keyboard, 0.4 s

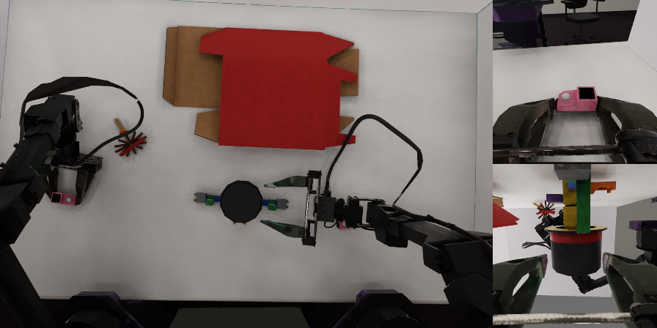R 61 746 -32, -98 15 10, -10 -2 -99, 65. L -396 835 -19, -14 41 -90, -99 1 16, 53. Camera 854, 1 100 7, 100 -1 0

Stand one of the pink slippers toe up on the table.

L> x41
